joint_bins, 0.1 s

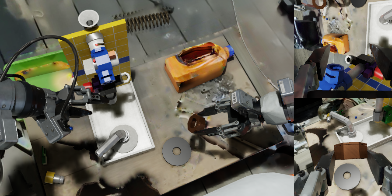R joints 61 -23 -122 118 47 -4 -48, 295 -190 172, 30 83 -48, 90 -41 -14, 45. L joints -80 -76 144 -109 12 -35 -34, 393 27 276, -7 -68 -73, 9 73 -68, 59. Camera 100 30 984, 35 -15 -92, -39 -92 0

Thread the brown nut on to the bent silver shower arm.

130 129 126 129 129 128 129 0 125 131 124 125 126 128 136 149
